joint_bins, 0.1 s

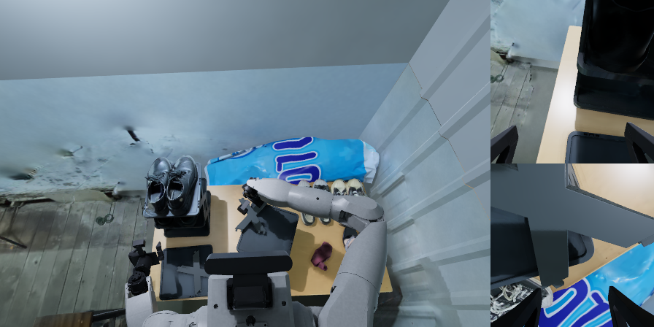R joints -68 -35 92 100 27 -21 83, 529 -57 240, 10 -12 -99, 68 73 -2, 57. L joints -42 8 28 -130 20 41 9, 328 439 233, 78 11 -62, 15 -99 1, 89. Camera 69 4 1436, 48 -1 -87, -4 -100 -1

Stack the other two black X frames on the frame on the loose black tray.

128 126 128 130 127 128 128 163 128 129 132 132 129 126 129 253
